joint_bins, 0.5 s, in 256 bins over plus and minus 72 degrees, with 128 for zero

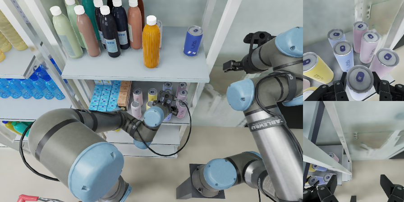R joints -74 -54 -111 -78 84 16, 373 -341 426, 49 1 -87, -2 -100 -2, 88. L joints -123 -94 -142 8 96 -5, 363 -82 140, 63 -30 -72, -44 -90 -1, 55. Camera -139 4 983, 53 1 -85, 3 -100 1

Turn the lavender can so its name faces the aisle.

128 128 128 128 128 128 255 159 130 122 120 71 192 43
